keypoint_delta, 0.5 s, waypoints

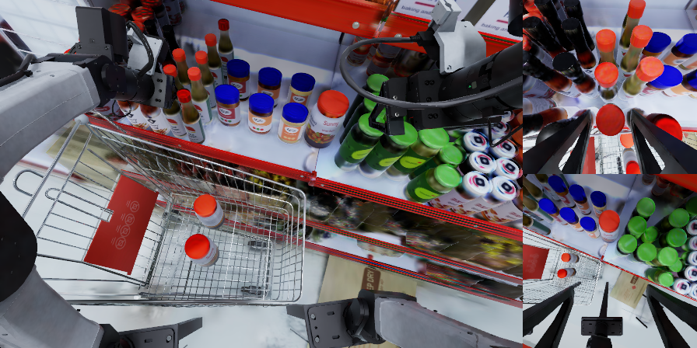R 232 272 246, -7 89 44, 99 1 14, 98. L -205 428 438, 16 73 67, 97 0 -23, 54. Camera 583, 5 88 46, 100 -6 0

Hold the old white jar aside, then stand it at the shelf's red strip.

R500500500 L502415459513482512505481519
